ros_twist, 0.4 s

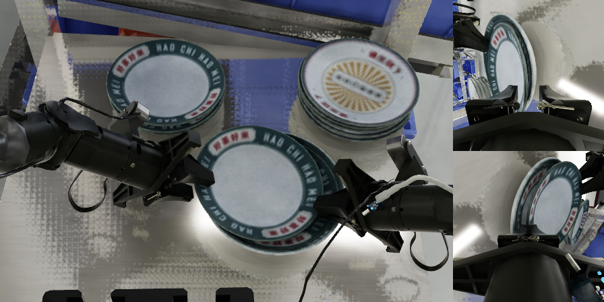R 282 -184 50, 37 66 -65, 32 57 76, 0. L 309 0 61, 11 -74 -66, -13 65 -75, 30. Camera -126 -13 762, 57 -4 -82, -1 -100 4

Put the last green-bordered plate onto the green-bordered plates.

right_twist: {linear: {x: 0.000, y: 0.000, z: -0.001}, angular: {x: 0.00, y: 0.00, z: 0.00}}
right_gripper: {position: 0.000}
left_twist: {linear: {x: 0.001, y: 0.001, z: 0.002}, angular: {x: -0.01, y: -0.02, z: -0.02}}
left_gripper: {position: 0.000}
